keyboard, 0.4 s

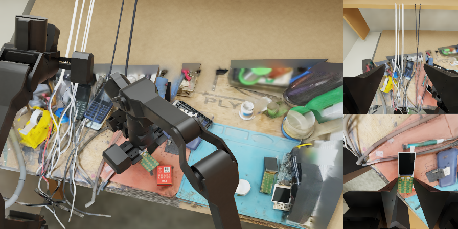R -67 1161 657, 0 100 -1, 75 0 67, 31. L -243 938 771, 13 66 74, 99 -1 -17, 86. Camera 1219, 0 83 56, 100 0 0

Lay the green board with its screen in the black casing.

R> d83 r12 w38 q3 x6
